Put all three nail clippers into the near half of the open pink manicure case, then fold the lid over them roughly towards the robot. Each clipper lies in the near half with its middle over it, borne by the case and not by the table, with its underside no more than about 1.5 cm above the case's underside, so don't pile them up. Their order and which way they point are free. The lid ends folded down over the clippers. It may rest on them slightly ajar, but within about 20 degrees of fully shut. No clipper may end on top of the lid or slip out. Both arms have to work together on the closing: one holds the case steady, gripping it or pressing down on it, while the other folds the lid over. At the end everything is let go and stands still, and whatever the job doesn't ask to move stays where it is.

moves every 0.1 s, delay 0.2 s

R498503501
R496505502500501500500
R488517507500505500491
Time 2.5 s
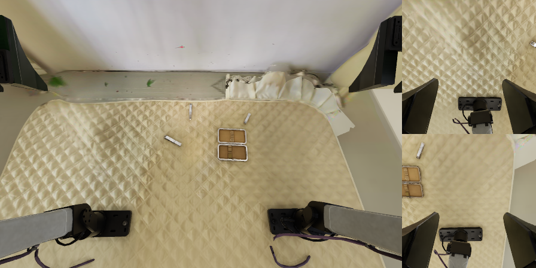C567 R591569306501589546600500499087 L412567303500588547600498504087

R479526512501508500491
R469538518503512500483
R466540524507517499488
R464542529510521499482
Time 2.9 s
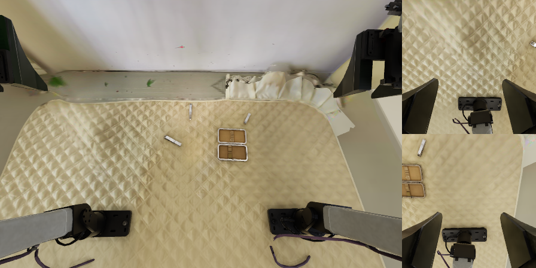C567 R584580308501592540600500498074 L412567303500588547600498504087

R465541533511523499488
R465542536512524499482
R465544538511525499488
R464550538509525499491
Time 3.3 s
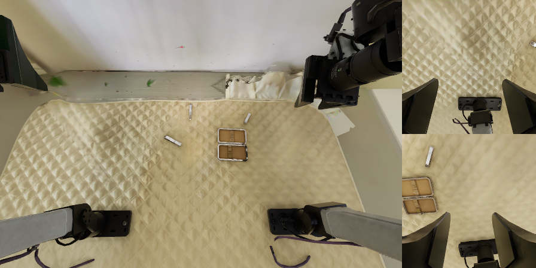C567 R571596313508591542599499485052 L412567303500588547600498504087

R463554537508525499500
R465552534508524499500
R467549532508522500500
R477544526508519500500
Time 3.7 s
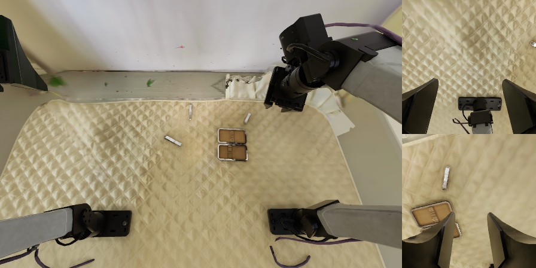C567 R557614322517589541594497467043 L412567303500588547600498504087

R484540520507516500500
R494534513506511499500
R498531509505508499500
R501529505503505498500
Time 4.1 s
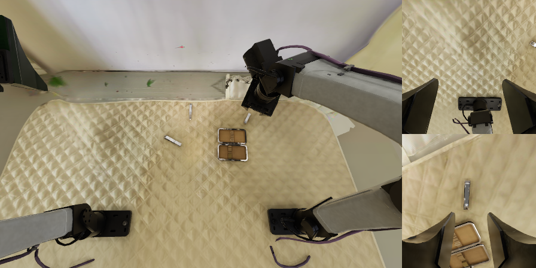C567 R550628327522588542589499455043 L412567303500588547600498504087

R501528504503504498500
R501523503502503498500
R501519502502502498500
R501511502502502498500
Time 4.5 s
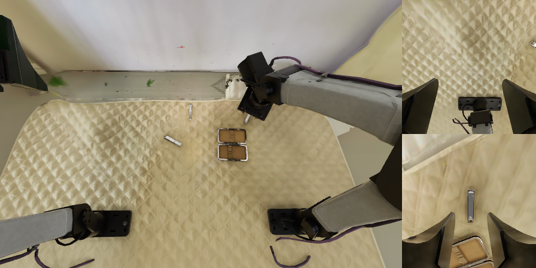C567 R550636328523587543588500452043 L412567303500588547600498504087

R502508501501502498500
R502506499500502497500
R503506498500502497500
R503506497499502497500
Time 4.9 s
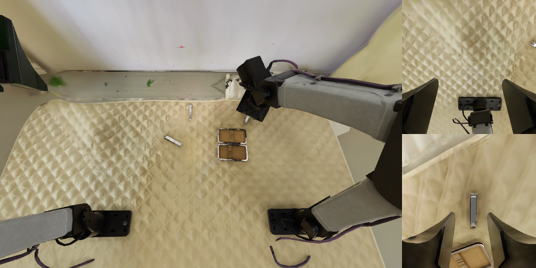C567 R549637329522587545588502452043 L412567303500588547600498504087

R503506497499502497500
R503506497
R503504497
R502502498
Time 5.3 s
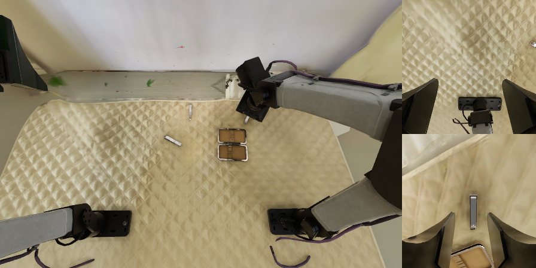C567 R549638329524586544587501451043 L412567303500588547600498504087

R501501498
R501501498
R501501498
R501501498
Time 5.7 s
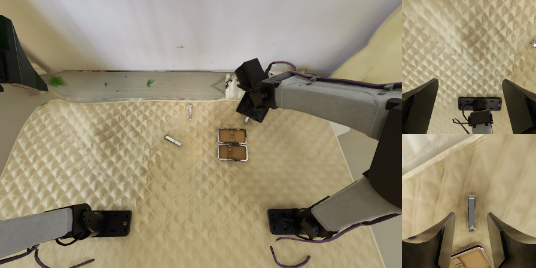C567 R550639329525586544587500451043 L412567303500588547600498504087

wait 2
R500504499
R500508499498499499500
R500509500498499499490
R500508501499499500490
R499504502500499500481
R499502503501499500487
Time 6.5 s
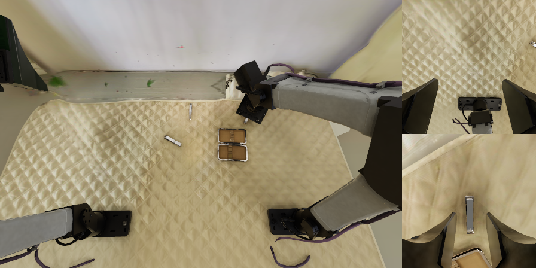C567 R550642328526587542587497451034 L412567303500588547600498504087

R499501503501499500472
R499501502500499500479
R500501502500499500492
R500501502500499500492
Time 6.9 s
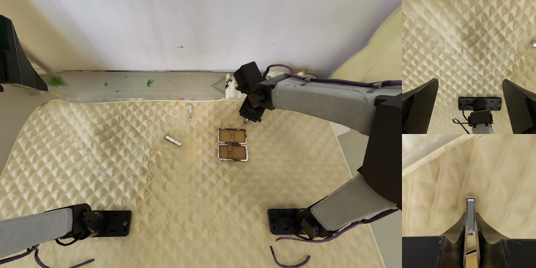C567 R550642328526587542587498451009 L412567303500588547600498504087

R499501502500499500492
R499496502
R500491501
R500480501
R499469501
R498459502501498501492
R498453501502496501492
R495457494502488501492
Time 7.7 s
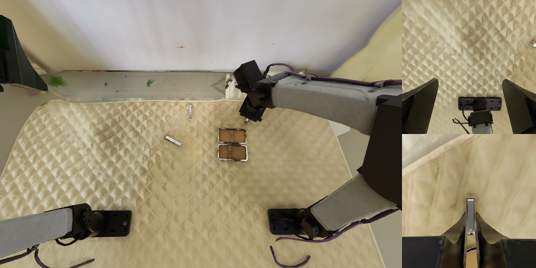C567 R550639329527587541587496451009 L412567303500588547600498504087

R492460488503480502492
R486468482503469502492
R482478475502461503492
R478484475502456504492
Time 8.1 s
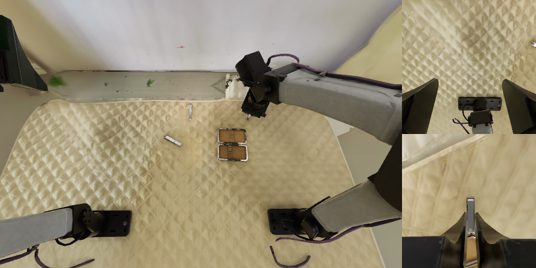C567 R550632326523587544593494463009 L412567303500588547600498504087

R474484479504453505492
R471481482506451506492
R469480483506450507492
R469480482506450507492
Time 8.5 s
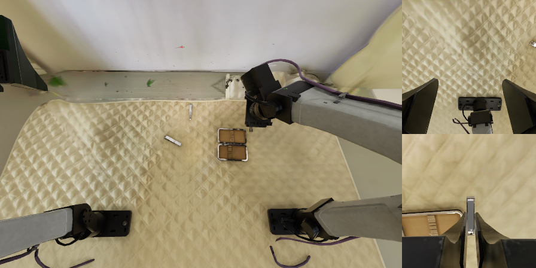C567 R547633315505589546600493503009 L412567303500588547600498504087

R470481481506450508492
R470482478506449508492
R470482477506449508492
R469482476506448508492
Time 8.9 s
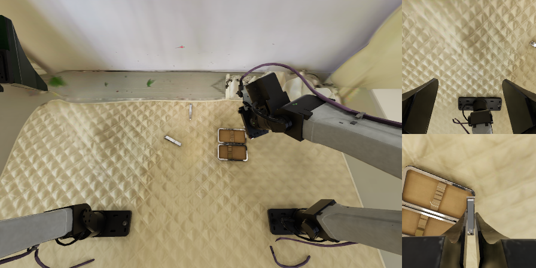C567 R543632307484589542589494546009 L412567303500588547600498504087

R469483474505448508492
R471484471504449508492
R474485467503449508492
R477486464502451507492
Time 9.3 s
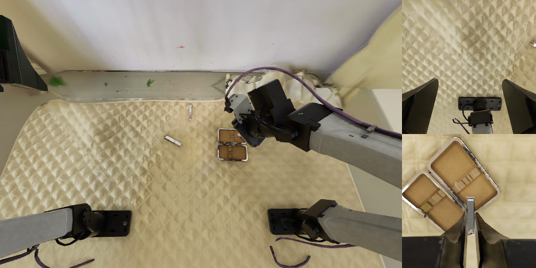C567 R537631300465588531559495581009 L412567303500588547600498504087

R479486464501454507492
R482491469501463507492
R485495475500471507492
R488500482500481507492
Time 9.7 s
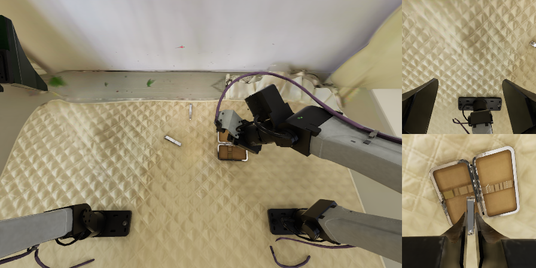C567 R533632292455588514521495598009 L412567303500588547600498504087

R490504486500487507492
R491505490499492507492
R488503495500494508492
R486497499501495508492
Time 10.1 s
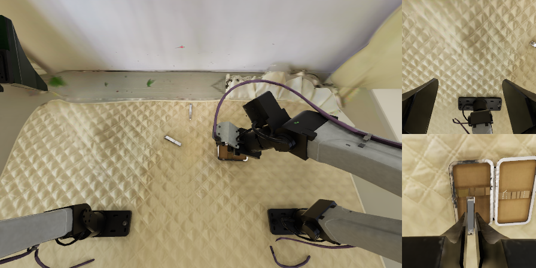C567 R534635287455589507509496600009 L412567303500588547600498504087

R486494499501495508492
R487492499501496508492
R487492498500496508492
R488492497500496508492
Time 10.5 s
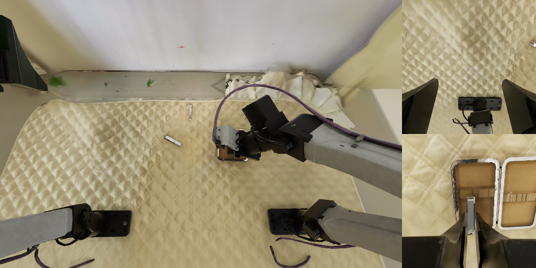C567 R533637288454588508508496600009 L412567303500588547600498504087

R488493497500496508492
R489493497500497507492
R492493498500498505492
R495494499501498504492
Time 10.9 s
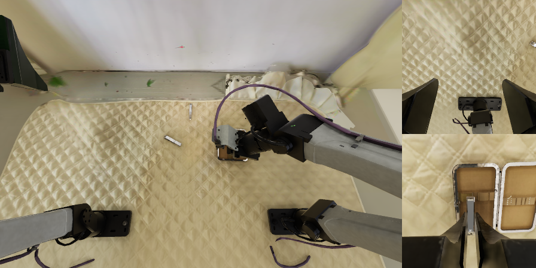C567 R532636287451587506506497600009 L412567303500588547600498504087

R497495500
R498495501
R500496502
R501498501
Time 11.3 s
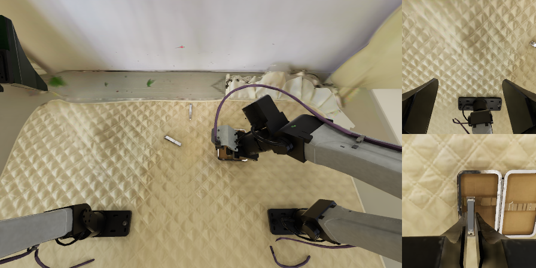C567 R530635287448585505504497600009 L412567303500588547600498504087

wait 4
R501502497498500499492
R501502493496500499492
R500505493496500499492
R500508494495500498492
R501512494494500498492
R501515494493500497492
R501516494493500497492
R501514496494500497492
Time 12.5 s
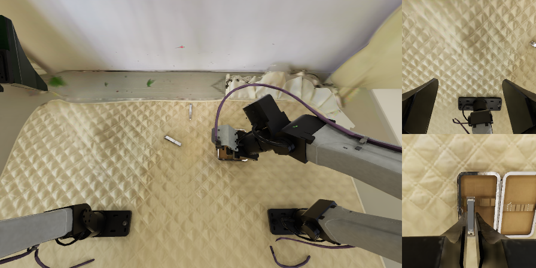C567 R530636286447585504504497600009 L412567303500588547600498504087

R500511497496500498514
R500509497496500498506
R499508498497500499500
R500508498497500499500
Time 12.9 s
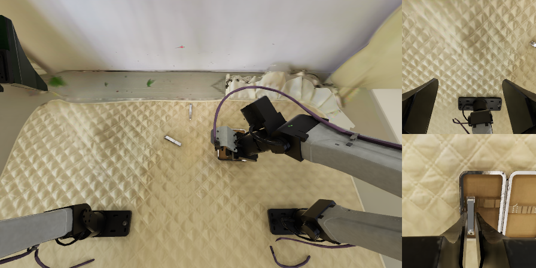C567 R530637286449586502504500600018 L412567303500588547600498504087

R498502499499500500500
R497497501500500501500
R495485505505500504500
R492473509509500507500
